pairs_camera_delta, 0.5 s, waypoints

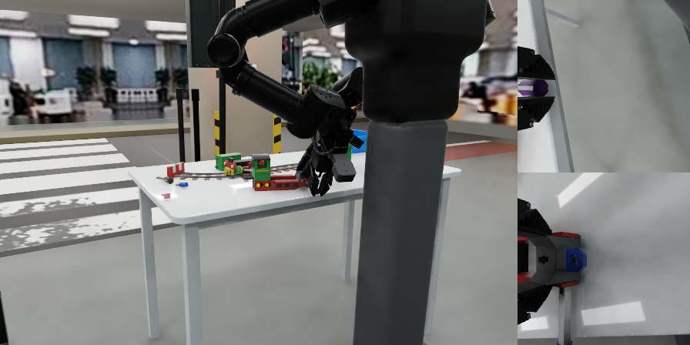R 149 2 1272, -51 86 11, 18 23 -96, 48. L 178 57 1149, -10 72 69, -98 4 -18, 18. Camera 344, 0 -97 -23

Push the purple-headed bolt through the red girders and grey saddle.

R: position x=+0 y=+0 z=+1 rotation rx=+0.1 ry=+0.0 rz=+0.0 grip=-45 | L: position x=-1 y=-1 z=+5 rotation rx=+0.1 ry=+0.2 rz=+0.0 grip=-18
